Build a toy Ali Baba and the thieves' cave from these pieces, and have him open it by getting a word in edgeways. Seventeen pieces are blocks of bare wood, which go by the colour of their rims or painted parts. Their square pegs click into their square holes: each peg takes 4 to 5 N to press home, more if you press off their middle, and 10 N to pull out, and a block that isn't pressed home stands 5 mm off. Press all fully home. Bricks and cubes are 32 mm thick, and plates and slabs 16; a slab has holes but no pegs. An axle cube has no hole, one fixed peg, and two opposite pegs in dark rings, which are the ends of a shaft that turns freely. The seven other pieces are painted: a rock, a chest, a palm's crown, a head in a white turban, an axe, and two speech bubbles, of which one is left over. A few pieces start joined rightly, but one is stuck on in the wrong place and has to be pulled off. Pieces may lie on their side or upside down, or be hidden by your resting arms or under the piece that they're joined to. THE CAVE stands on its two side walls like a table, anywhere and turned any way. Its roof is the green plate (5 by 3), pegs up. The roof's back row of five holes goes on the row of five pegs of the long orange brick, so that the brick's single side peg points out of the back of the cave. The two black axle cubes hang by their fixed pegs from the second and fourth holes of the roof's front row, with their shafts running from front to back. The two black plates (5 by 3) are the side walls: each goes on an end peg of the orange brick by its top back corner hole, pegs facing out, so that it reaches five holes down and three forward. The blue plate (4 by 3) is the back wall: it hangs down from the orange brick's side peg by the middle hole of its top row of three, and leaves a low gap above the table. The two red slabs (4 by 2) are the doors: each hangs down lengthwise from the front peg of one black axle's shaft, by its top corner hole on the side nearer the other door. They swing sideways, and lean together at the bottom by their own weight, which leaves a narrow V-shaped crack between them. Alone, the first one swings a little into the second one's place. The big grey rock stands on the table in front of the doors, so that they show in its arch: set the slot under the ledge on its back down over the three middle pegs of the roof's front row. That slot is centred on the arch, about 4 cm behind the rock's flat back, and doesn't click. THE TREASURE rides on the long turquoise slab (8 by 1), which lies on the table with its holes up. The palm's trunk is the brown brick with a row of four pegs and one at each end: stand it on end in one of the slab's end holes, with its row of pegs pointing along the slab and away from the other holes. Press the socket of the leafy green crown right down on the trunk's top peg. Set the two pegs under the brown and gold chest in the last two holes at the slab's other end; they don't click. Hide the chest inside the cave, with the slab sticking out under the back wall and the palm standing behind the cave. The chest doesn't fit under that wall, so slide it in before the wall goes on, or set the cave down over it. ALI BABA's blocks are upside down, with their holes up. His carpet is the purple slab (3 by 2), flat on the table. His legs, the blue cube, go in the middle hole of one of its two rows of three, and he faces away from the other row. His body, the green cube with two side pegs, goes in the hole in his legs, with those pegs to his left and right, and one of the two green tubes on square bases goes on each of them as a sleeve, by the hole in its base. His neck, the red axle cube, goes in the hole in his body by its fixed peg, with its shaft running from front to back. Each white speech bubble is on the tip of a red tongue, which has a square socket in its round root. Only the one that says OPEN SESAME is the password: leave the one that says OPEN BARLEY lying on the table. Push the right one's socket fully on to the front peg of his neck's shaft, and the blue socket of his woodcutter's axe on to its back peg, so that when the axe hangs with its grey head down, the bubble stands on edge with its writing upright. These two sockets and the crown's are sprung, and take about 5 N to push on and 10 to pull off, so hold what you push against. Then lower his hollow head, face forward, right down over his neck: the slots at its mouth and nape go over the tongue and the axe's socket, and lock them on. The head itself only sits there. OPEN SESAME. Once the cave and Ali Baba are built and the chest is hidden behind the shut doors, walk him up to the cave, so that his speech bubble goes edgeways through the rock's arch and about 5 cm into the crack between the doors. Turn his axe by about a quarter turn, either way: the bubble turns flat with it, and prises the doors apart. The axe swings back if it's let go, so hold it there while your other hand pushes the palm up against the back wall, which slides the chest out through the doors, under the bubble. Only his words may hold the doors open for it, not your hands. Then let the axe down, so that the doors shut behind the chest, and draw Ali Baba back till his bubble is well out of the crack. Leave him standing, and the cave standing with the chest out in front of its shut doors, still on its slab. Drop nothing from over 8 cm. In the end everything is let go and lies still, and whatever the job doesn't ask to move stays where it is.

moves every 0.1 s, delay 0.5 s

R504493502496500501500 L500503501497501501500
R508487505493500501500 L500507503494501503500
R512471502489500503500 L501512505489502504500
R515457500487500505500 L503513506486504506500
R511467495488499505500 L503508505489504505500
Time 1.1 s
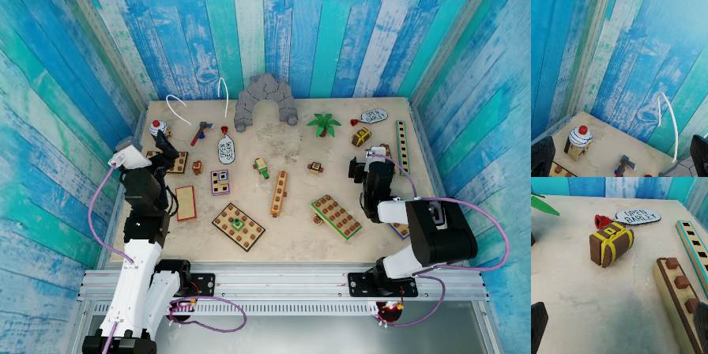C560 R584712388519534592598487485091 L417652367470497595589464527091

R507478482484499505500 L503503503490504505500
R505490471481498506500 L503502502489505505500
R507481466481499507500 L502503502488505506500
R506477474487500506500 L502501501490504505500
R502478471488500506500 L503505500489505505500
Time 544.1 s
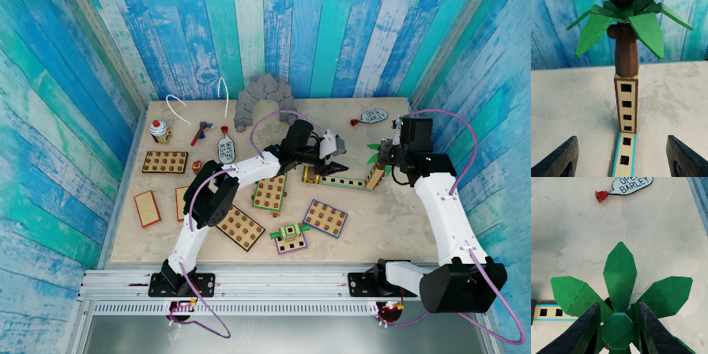C560 R586679375511572569599499485023 L558694375596528500499505400059

R500499497
R500498497
R500497498
R500497499
R500497499
R500496499
R500496499
R500496499
R500496499
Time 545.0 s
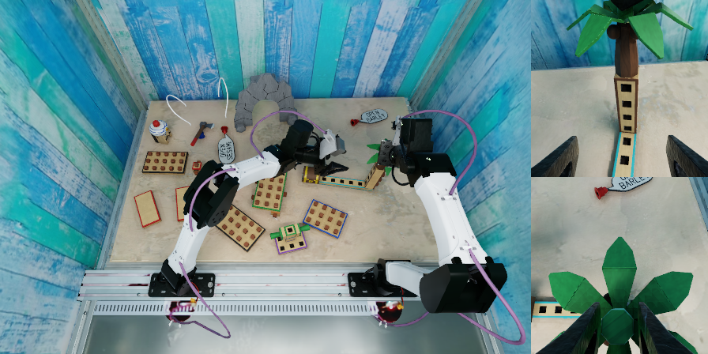C560 R586680374511573567599499485023 L558694375596528500499505400059

R500496499
R500496499
R500496500
R500497500
R500498500
hold
R500498500
R500498500
R499491493 L502494498497498501531
R498483486 L504488495495496503531
R497475479 L506480492490493505517
R496468477 L508471488488491507500
R503467477503503500500 L507464484486487508500
R511472478504507499500 L504460482484484510500
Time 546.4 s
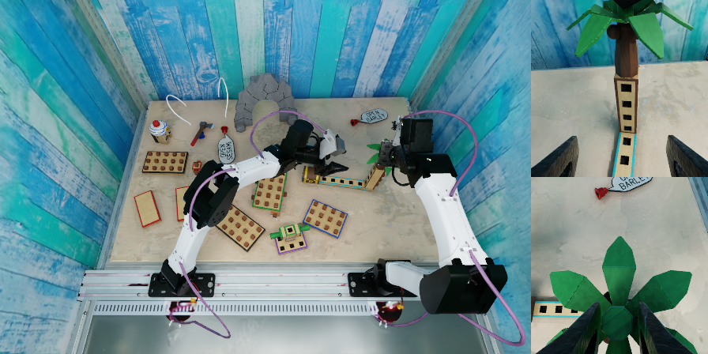C560 R586679373511573568599499485023 L558694375596528500499505400073

R526480481505513498500 L499460480484482511500
R538484484506518497500 L496462480484480512500
R546488489507520495500 L492472479484479513500
R545494493507520495500 L489481479484478515500
R540500498506517495500 L486490479485477516500
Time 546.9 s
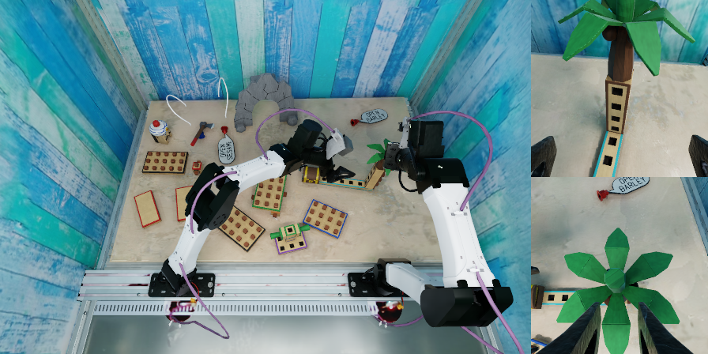C560 R586671366511571569599500485023 L562693372593537502506491401089

R536500503506516495500 L483493479486476516500
R530498508506513495500 L480497479489475516500
R526497510507510495500 L479498480491475516500
R520496509506508496500 L478501482493475516500
R515496508505506497500 L477504484495474516500
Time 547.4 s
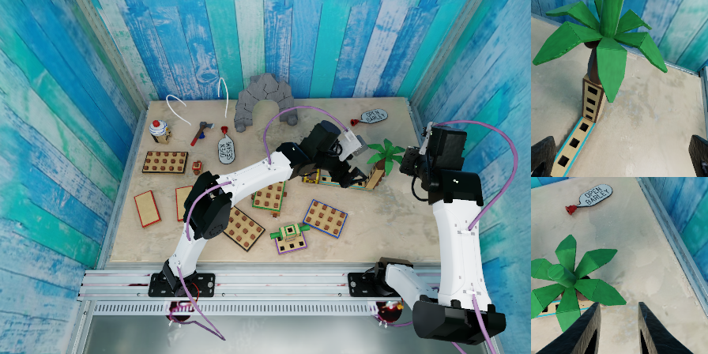C560 R598667359525567570594499467023 L564686362584553510527475407089

R510494507504504497500 L476513485497474516500
R509495506503504497500 L475521486499474517500
R509496505503504498500 L475528488501475517500
R509496505503504498500 L475535490502476518500
R508496505503504498500 L477531496502481515500
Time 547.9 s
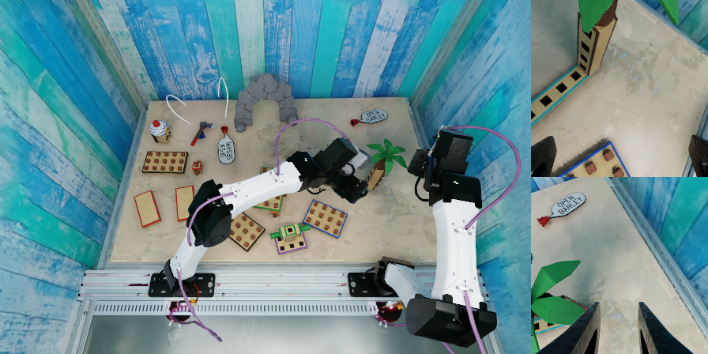C560 R606670359534564568590498456023 L561693352567572519554471421089

R508496505503503498500 L477538498502483515500
R508496505502503498500 L477540499503485514500
R508496505502503498500 L479539498503487514500
R507496505502503498500 L481536496503489513500
R507496505502503498500 L483531497504490511500
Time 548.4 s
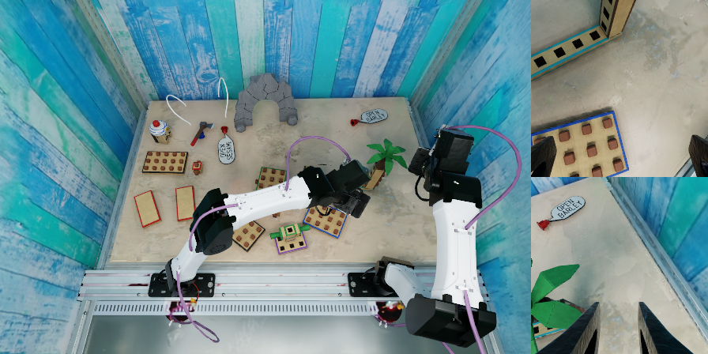C560 R607669360535564569590498456023 L557699344548582531575480437089

R507496505502503498500 L482527499504491510500
R507496506502503498500 L484524500504492510500
R507496505502503498500 L486521501503494509500
R507496505502503498500 L486521500503494509500
R506496505503503498500 L485520500503495508500
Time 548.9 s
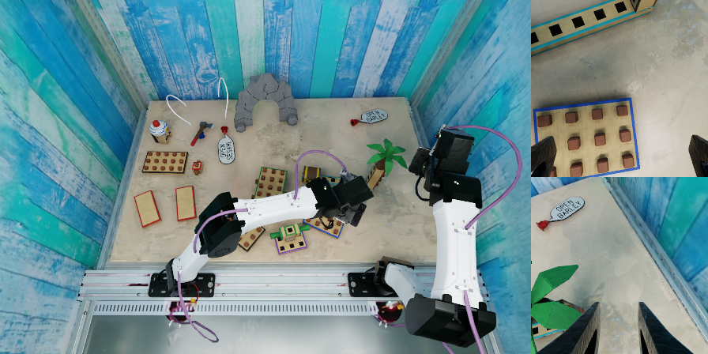C560 R607669360535564569590498456023 L553709342535586537584489447089

R506496505503503498500 L485520499504495509500
R506496504502503498500 L485520499504495509500
R505497504502502498500 L487516500504496507500
R505497504502502498500 L487514501503496507500
R505497504502502498500 L488513501503497507500
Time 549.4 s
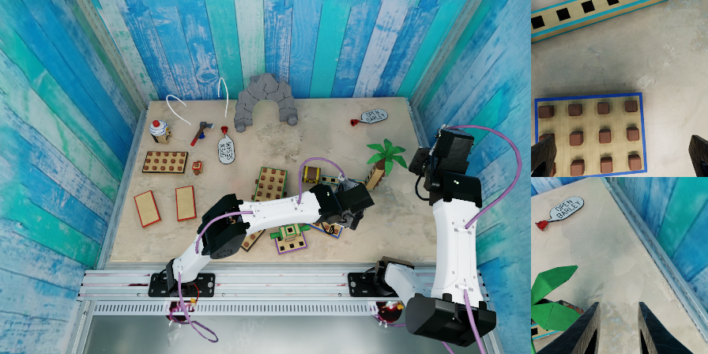C560 R607669360536564569589498455023 L552713341531586540587492451089

R505497503502502498500 L490510502503497506500
R505498503502502498500 L490510502503497506500
R505498503502502498500 L490510502503497506500
R505498503501502498500 L490509502503497506500
R505497503501502498500 L490509502503498506500
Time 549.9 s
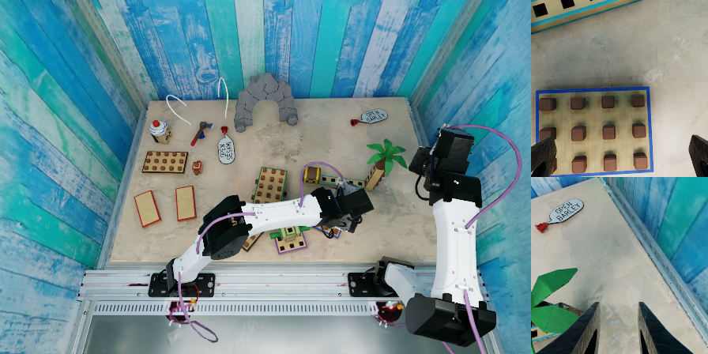C560 R607669360536563569589498455023 L551715341528587541588494453089

R505497503501502498500 L490509502503498506500
R505497503501502498500 L490509502503498506500
R505497503501502498500 L490509502503498506500
R505497503501502498500 L490509502503498506500
R504497503 L490509501503498505500
R503497503 L491508500502498505500
R502497502 L493506499501499504500
R501498502 L496503499
R501498502 L497502500
R501498501 L497502499
R501498501 L497502499
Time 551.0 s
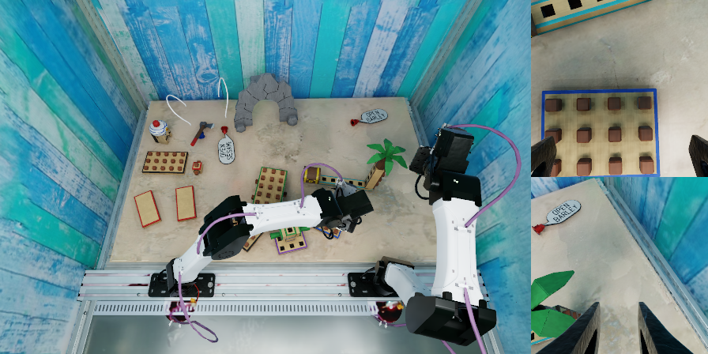C560 R608669361538563568589497454023 L549716341525587543589498454089

R501498501 L497501499
R500498501 L497501499
R500498501 L497501499
L497501499
R500498501 L497501499
R500498501 L498501499
R500498501
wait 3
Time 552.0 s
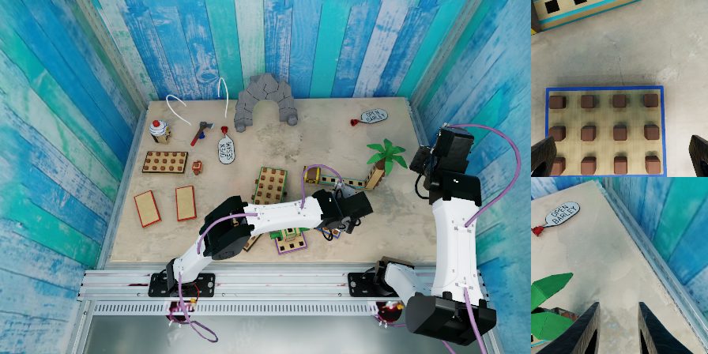C560 R608668361538562568588497454023 L548717341523587544589500454089

L502507504
L504513508
L504512508
L506511510
L508508512501500496500
L509507512501500495500
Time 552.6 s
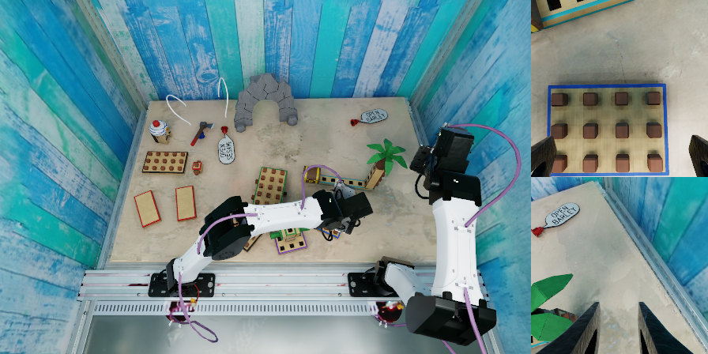C560 R609668361538562569588497453023 L548718341522587544589501454089

L509508512501500496500
L507509513500500497500
L507508513500500497500
L507504513501500496500
L508502512501501495500
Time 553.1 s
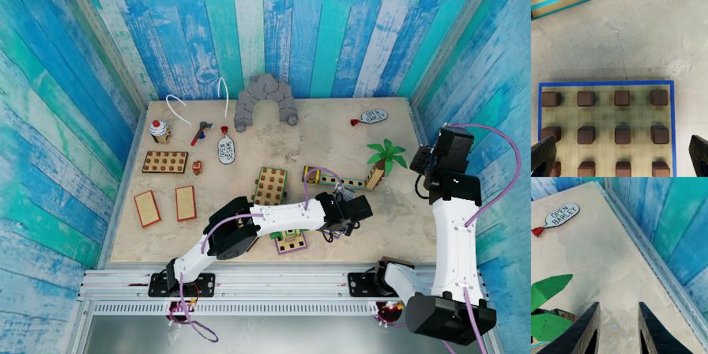C560 R609668361538562569588497453023 L548723341520588543589503454089

L509502512501501495500
L507502511501501496500
L505502510500501497500
L504501509
L504500508
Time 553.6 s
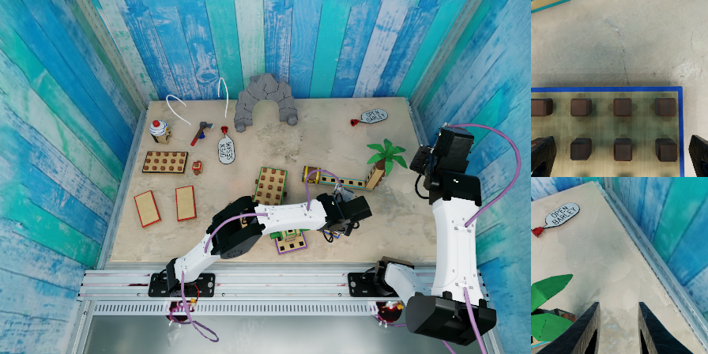C560 R609668361538562569588497453023 L549727343519588544589503455089

L505500508500502498500
L505500508500502497500
L505500508500502497500
L505498508500502497500
L505498507500502497500
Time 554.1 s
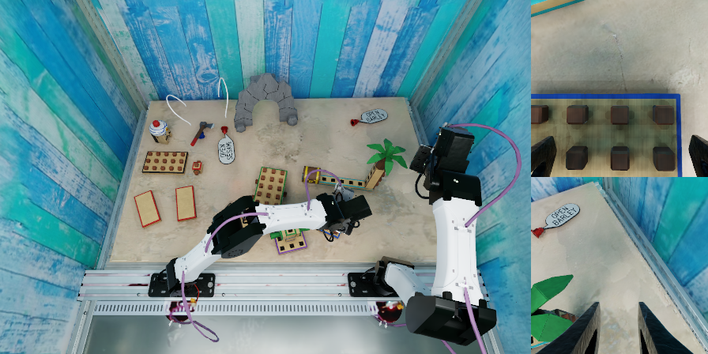C560 R609668361539562569588497453023 L550727343520588544590502456089

L505498507500502497500
L505498507500502497500
L505498507500502497500
L505498507500501497500
L504499506
L504499503
L504500501
L504500500
L503500501
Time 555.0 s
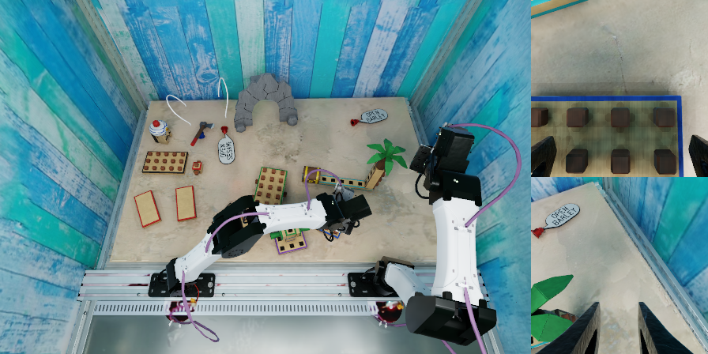C560 R609668361539562569588497453023 L550728344520587544589502455089

L503500500
L503500500
L503500500
L503500500
L503500500
L503500500
L503500500
L503500500
L502500500
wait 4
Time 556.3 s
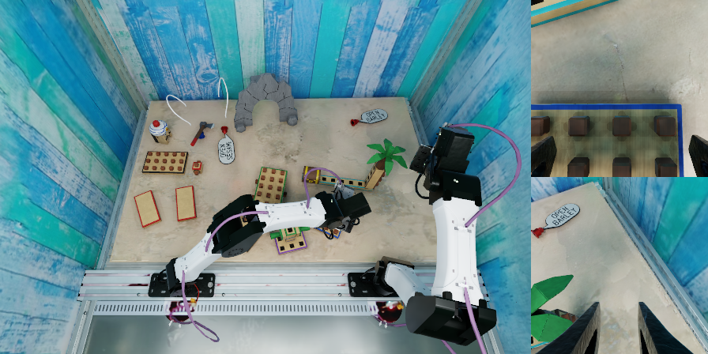C560 R609668361539562569588497453023 L551727345522587545589501455089

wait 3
L501502501
L501504502
L501506503
L502506503
L502506503
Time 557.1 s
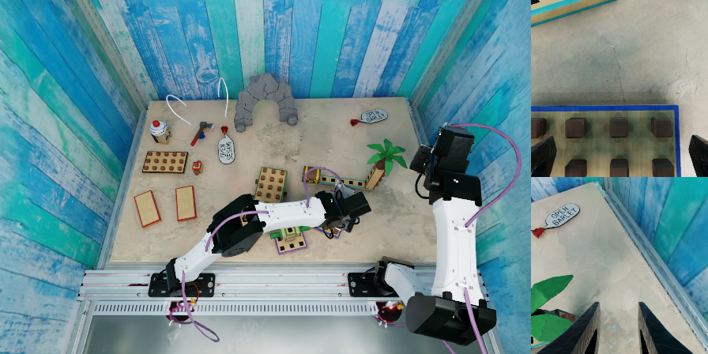C560 R609668361539562569588497453023 L551727345522587544589500455089

L502506503
L503505503
L503505503
L503503502
L502501501
L502500501
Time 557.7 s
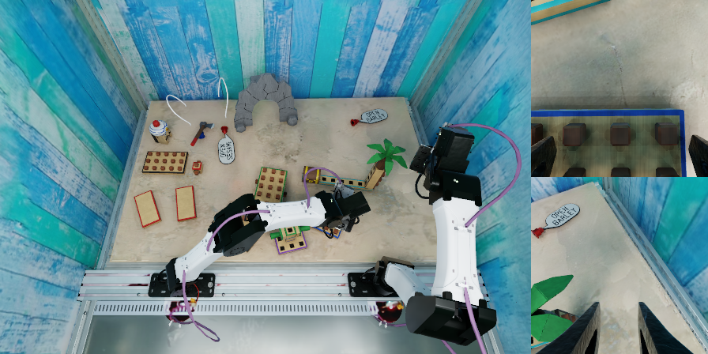C560 R609668361539562569588497453023 L551729346522587544589500455089

hold
hold
hold
hold
hold
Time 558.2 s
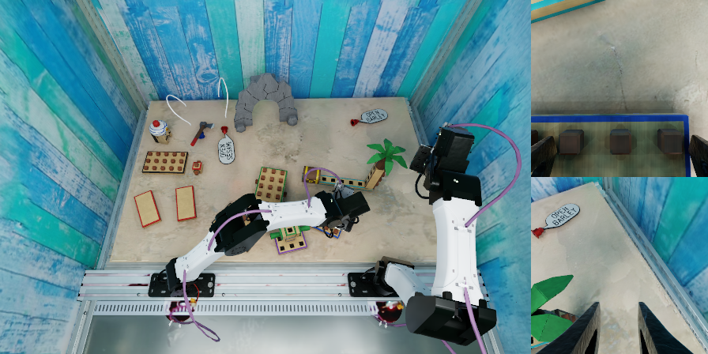C560 R609668361539562569588497453023 L551731347522587544589500455089

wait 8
L500500499500500500460
L500500499500500500460
L500500499500500500460
L500500499500500500460
L500500499500500500460
hold
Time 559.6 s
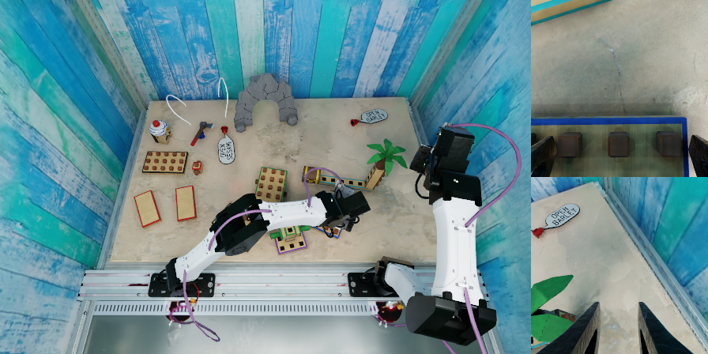C560 R609668361539562569588497453023 L552731347522587544589500455077

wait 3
L500490499
L500479499
L499467500
L497456501
L487454513500497500490
L478455524500494500490
L465451538500491499490
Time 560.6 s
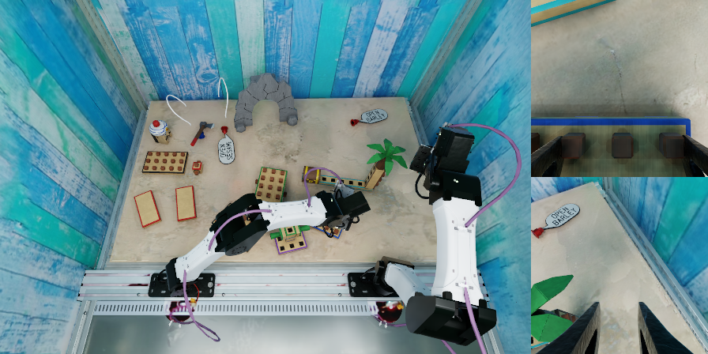C560 R609668361539562569588497453023 L552731347522587544589500455077

L459442545501489497490
L454432545502488496490
L468435528503493495490
L468431525503493494490
L467437519503494494490
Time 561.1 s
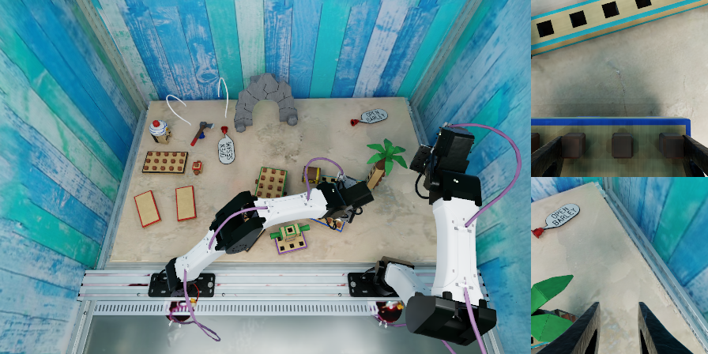C560 R609668361539562569588497453023 L551723352521587544591499458077

L464440518503493495490
L461441518503492495490
L467447514503493496490
L467448511503493496490
L465448509503492496490
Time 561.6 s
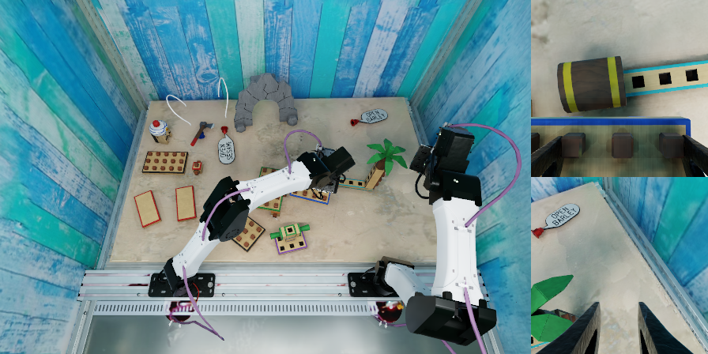C560 R609668361539562569588497453023 L538713370515587547596498473077

L459445510503491495490
L464447509504492495490
L462447508504490494490
L460449506504489494490
L455450506504487495490
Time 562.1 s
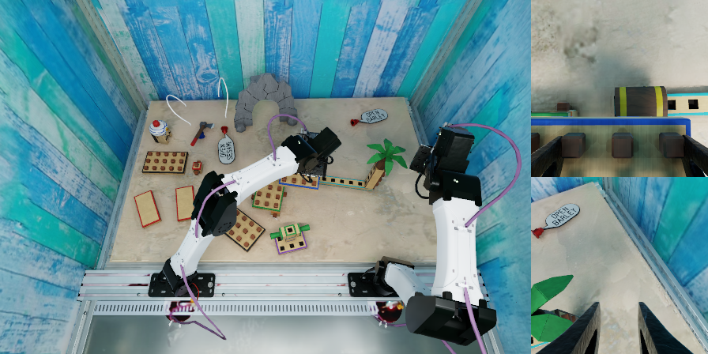C560 R609668361539562569588497453023 L527705379511587548598497482077

L461454503504488495490
L457458502504487496490
L455461500504486497490
L448462500504485498490
L452467499504486499490
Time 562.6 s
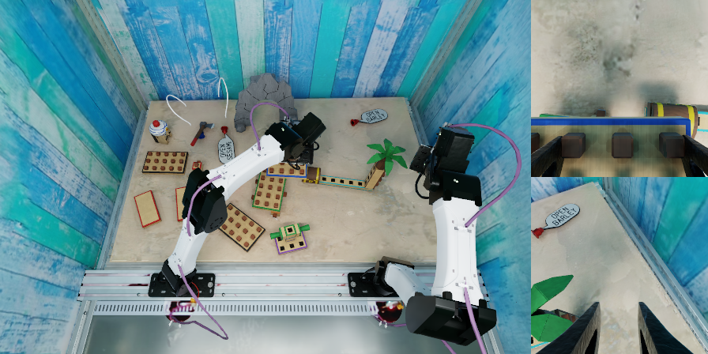C560 R609668361539562569588497453023 L515697385507587549600496493077

L450471498503486500490
L448475497504485501490
L443476497504484502490
L450475497504486502490
L450472498506486501490
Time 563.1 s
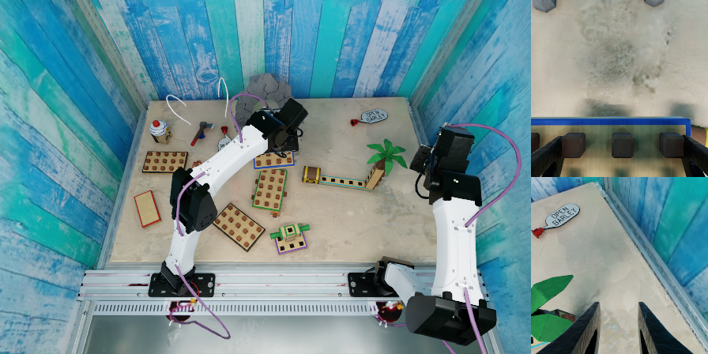C560 R609668361539562569588497453023 L501690391502586551599492509077

L449473497506486501490
L443473497506485502490
L451472498507487502490
L452472497507488502490
L451473495507488502490
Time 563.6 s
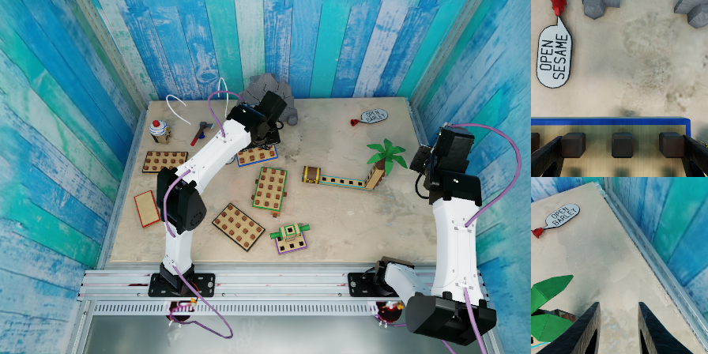C560 R609668361539562569588497453023 L487689393495587550597493522077

L446472496507487502490
L453472496507489502490
L454471495508490503490
L454472493508491503490
L453472493508491503490
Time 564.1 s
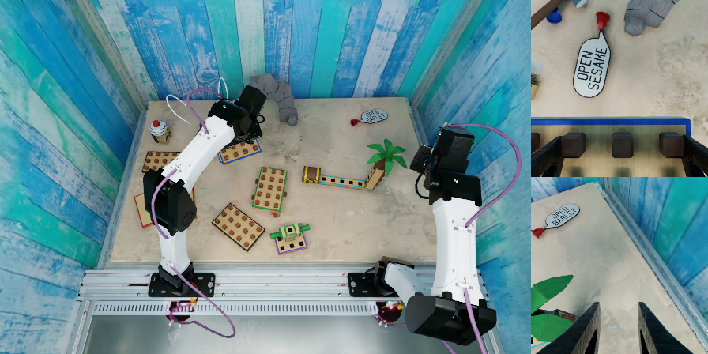C560 R609668361539562569588497453023 L472687396488586549594494535077

L451469495508490503490
L456468495509492504490
L462470493508493504490
L473472492508496504490
L476473491507497504490
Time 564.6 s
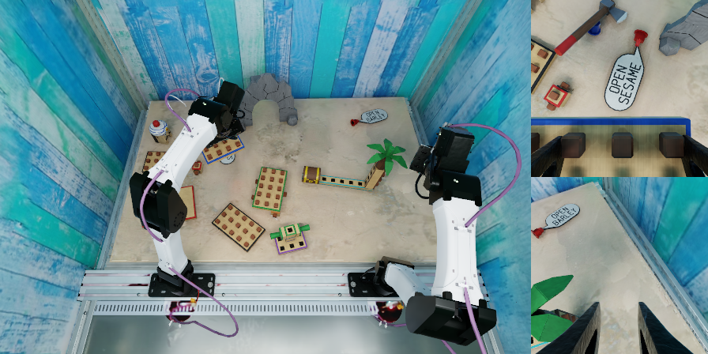C560 R609668361539562569588497453023 L457685397481586548588494546077

L478475491507497504490
L476475491507496504490
L477475491507496504490
L481475491507497504490
L483475490507498504490
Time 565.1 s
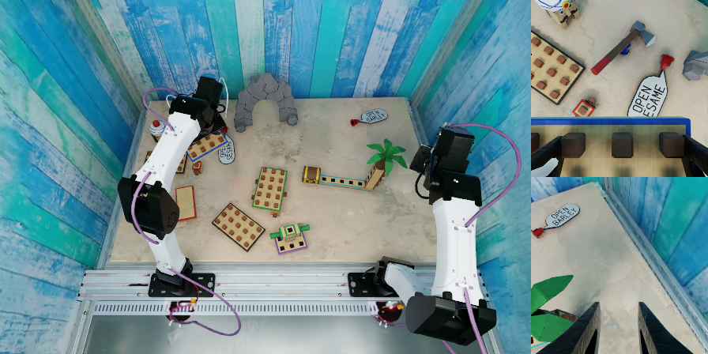C560 R609668361539562569588497453023 L444682398476584548584493554077

L483475490507497504490
L481475490507497504490
L480475491507497504490
L483475491507497504490
L487476491507498504490
